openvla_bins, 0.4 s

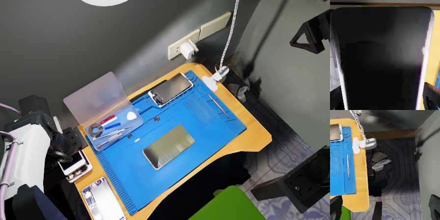R 336 -176 528, -24 0 97, 85 -48 21, 90. L -290 129 691, -7 37 92, 81 -52 27, 75. Camera 707, 0 -43 -90

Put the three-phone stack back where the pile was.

128 128 128 128 128 128 255 128 131 135 128 129 128 180
